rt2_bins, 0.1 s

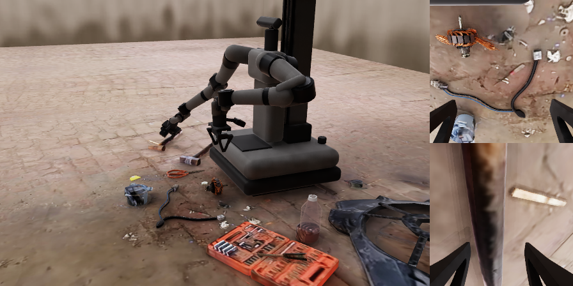R 322 -661 42, 23 -43 -87, 68 -57 46, 52. L 297 182 278, -2 1 -100, -1 100 1, 89. Camera 868 1701 882, -32 -88 -34, -94 34 0

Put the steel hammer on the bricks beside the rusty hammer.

0 128 133 133 130 127 129 103 128 128 128 128 128 128 3
